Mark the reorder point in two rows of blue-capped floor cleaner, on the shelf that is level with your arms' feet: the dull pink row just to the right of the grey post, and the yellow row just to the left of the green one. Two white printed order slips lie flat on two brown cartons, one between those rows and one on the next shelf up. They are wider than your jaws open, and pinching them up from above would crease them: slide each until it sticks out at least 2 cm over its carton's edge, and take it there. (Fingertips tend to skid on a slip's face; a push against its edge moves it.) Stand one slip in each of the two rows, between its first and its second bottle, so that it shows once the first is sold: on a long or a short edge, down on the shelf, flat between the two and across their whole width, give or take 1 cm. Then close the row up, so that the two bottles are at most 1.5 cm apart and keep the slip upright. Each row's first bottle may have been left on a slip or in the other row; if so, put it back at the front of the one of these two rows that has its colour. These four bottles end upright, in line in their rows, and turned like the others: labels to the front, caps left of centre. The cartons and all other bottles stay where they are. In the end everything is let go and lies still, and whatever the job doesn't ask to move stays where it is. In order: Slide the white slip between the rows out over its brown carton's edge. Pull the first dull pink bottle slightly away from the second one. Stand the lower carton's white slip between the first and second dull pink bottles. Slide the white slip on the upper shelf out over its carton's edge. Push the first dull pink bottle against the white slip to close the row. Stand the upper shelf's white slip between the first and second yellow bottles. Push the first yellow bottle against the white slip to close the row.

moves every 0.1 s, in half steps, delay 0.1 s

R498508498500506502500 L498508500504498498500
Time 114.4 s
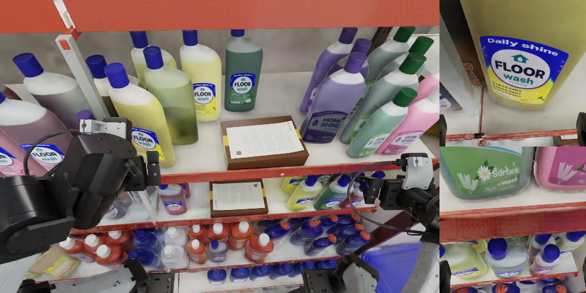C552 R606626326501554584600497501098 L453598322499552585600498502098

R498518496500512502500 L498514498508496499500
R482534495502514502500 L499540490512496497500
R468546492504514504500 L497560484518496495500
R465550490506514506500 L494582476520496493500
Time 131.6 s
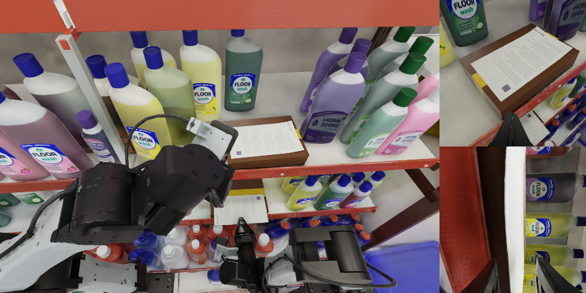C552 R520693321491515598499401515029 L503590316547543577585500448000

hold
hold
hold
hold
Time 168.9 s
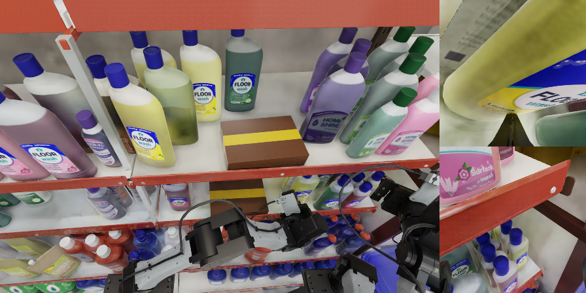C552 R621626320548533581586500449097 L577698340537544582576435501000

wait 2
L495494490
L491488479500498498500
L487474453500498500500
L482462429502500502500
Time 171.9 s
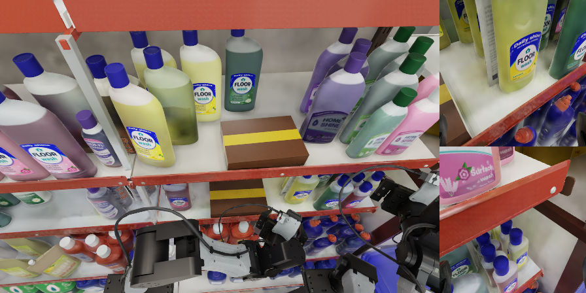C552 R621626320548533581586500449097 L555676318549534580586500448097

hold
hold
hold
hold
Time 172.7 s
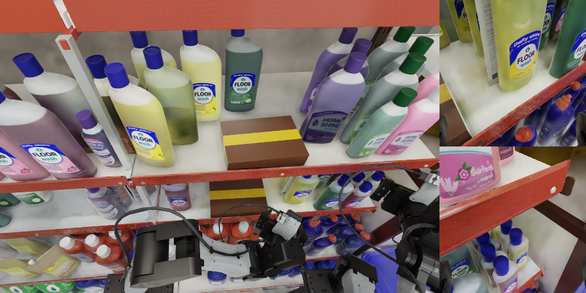C552 R621626320548533581586500449097 L555676318549534580586500448097

hold
hold
hold
hold
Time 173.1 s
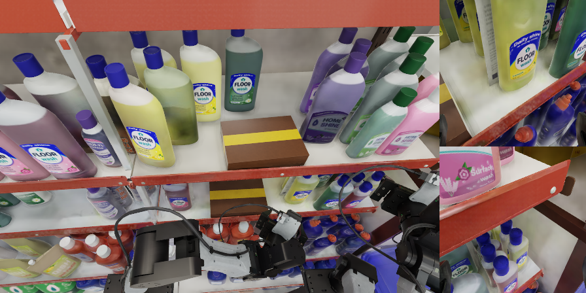C552 R621626320548533581586500449097 L555676318549534580586500448097

done
